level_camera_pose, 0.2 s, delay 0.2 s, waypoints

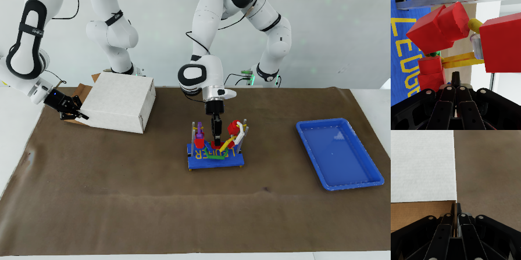R -463 802 632, 72 68 -14, -19 0 -98, 4. L 102 758 477, 8 49 -87, 2 -87 -49, 0. Camera 876, 2 82 58, 100 -2 0
R384701408572568486481500402004 L526689369508549413502413451000

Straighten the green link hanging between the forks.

R384701408572567485481499402000 L525691370507550414504413450000
